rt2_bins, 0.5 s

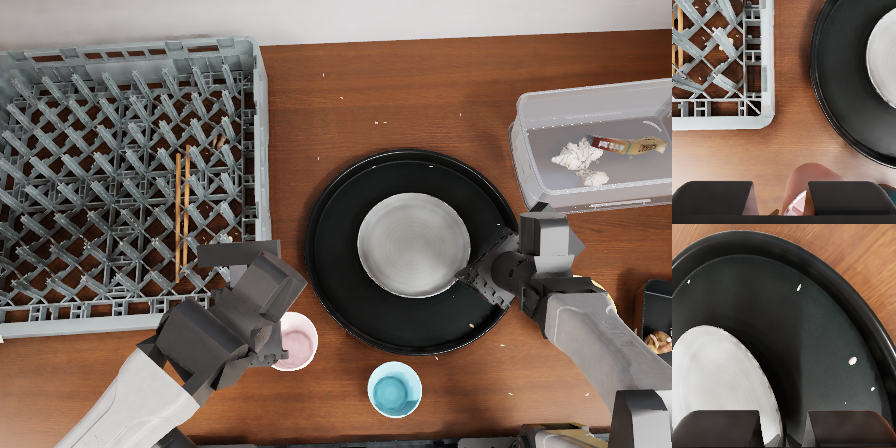R 276 -176 37, 50 22 -84, -56 -66 -50, 4. L 156 121 157, 36 -4 -93, 2 -100 5, 5. Camera 37 17 902, 36 1 -93, -3 -100 -2

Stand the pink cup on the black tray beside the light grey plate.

0 131 127 127 126 130 128 164 147 117 126 122 122 121 255
